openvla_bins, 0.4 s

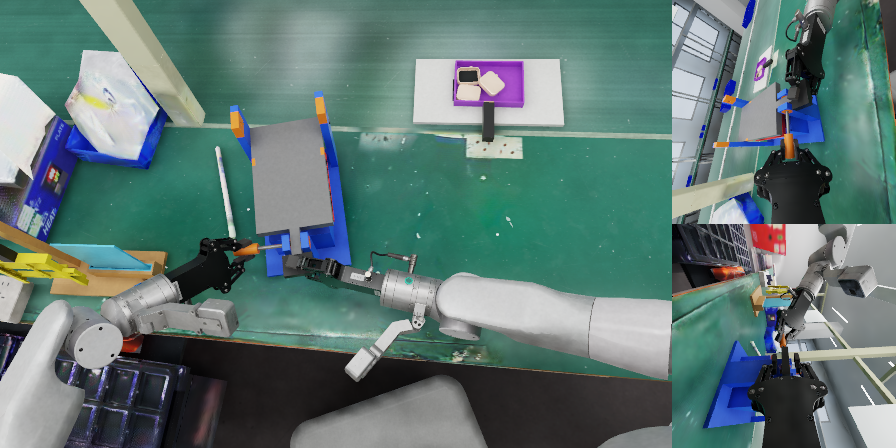R -58 66 776, -96 -21 19, -11 -36 -93, 31. L -148 43 801, 68 -40 62, 17 90 40, 16. Camera 857, -12 -35 -93

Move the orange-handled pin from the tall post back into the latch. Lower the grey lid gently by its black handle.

128 128 128 128 128 128 116 135 127 127 128 128 128 0
